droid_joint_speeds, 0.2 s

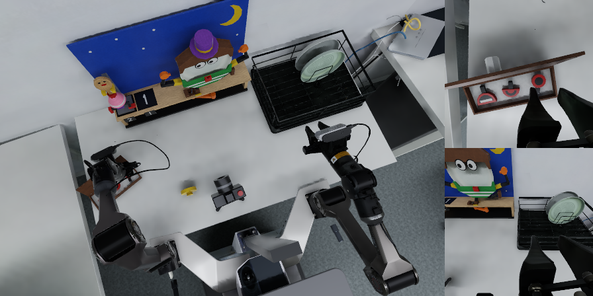R joints 0 29 -32 0 35 0, 217 -291 269, 88 1 -47, 2 -100 2, 35. L joints 12 97 -57 -1 45 4, 325 363 70, 17 3 -98, 14 -99 -1, 39. Camera 23 72 1080, 26 -8 -96, -32 -95 0

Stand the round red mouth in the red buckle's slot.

[0.00, 0.00, 0.00, 0.00, 0.00, 0.00, 0.66, 0.00, 0.19, 0.07, -0.01, -0.25, 0.01, 0.63]
